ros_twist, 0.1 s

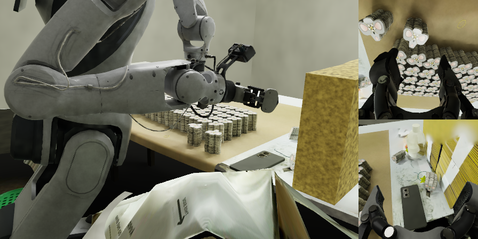R 362 -248 218, 97 12 -23, 13 -99 2, 121. L 276 10 137, -2 -2 -100, -57 82 -1, 58. Camera -144 -983 439, 33 89 -31, 94 -35 0

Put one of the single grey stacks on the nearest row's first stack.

right_twist: {linear: {x: 0.000, y: 0.000, z: 0.000}, angular: {x: 0.00, y: 0.00, z: 0.00}}
right_gripper: {position: 0.121}
left_twist: {linear: {x: -0.004, y: -0.018, z: -0.013}, angular: {x: 0.05, y: 0.00, z: -0.12}}
left_gripper: {position: 0.058}
